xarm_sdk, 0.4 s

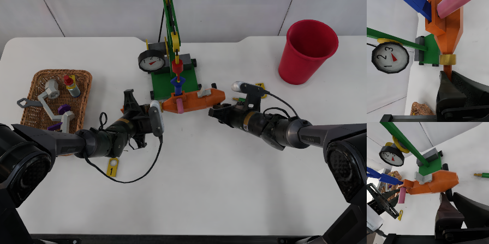R 378 -123 112, 59 49 -64, 12 -84 -53, 22. L 388 90 99, 72 -29 -63, -69 -16 -71, 16. Camera -8 -24 853, 43 1 -90, -1 -100 -2
right.set_servo_cartesian([378.0, -122.5, 112.3, -140.2, -33.7, -16.7])
right.set_gripper_position(189)
left.set_servo_cartesian([387.6, 90.5, 98.9, -131.7, -18.6, -96.3])
left.set_gripper_position(137)

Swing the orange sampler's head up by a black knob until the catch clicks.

right.set_servo_cartesian([376.9, -122.6, 110.2, -140.7, -33.5, -16.6])
right.set_gripper_position(529)
left.set_servo_cartesian([387.7, 92.0, 97.4, -131.7, -18.7, -95.9])
left.set_gripper_position(0)
